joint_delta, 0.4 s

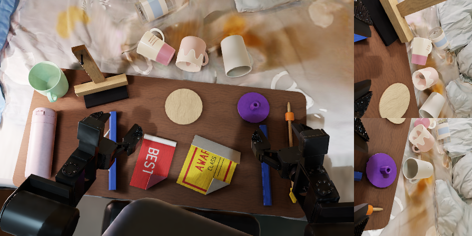R joints 31 -13 -1 -141 -6 50 8, 373 -214 163, 78 19 -60, 25 -97 2, 82. L joints 35 16 -1 -140 9 46 -5, 351 190 148, 76 -21 -61, -27 -96 0, 72. Camera 164 24 925, 26 3 -97, 10 -99 0

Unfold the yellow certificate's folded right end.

R465407542479482566524492 L512580443475494511484475
